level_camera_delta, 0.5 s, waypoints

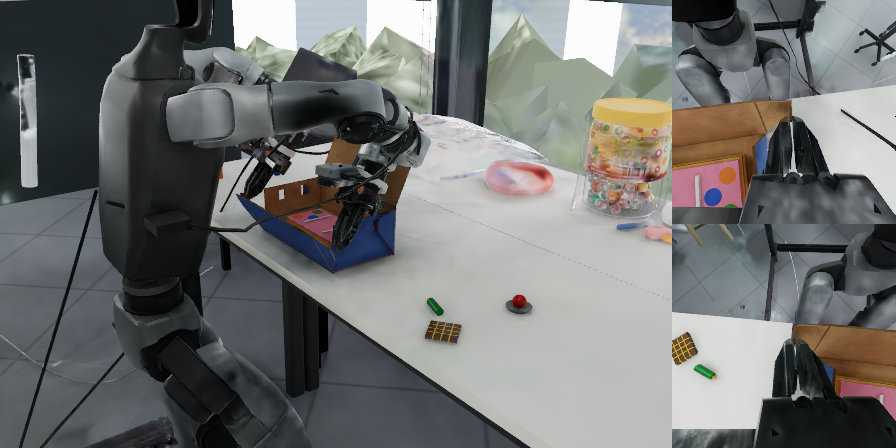R 2 412 948, -41 80 -44, -67 6 74, 2. L -161 414 1184, -56 80 -23, -45 -6 89, 2. Camera 479, 0 37 93, 100 1 0

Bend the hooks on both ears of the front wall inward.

R501499500501500500521 L502499501500499499521
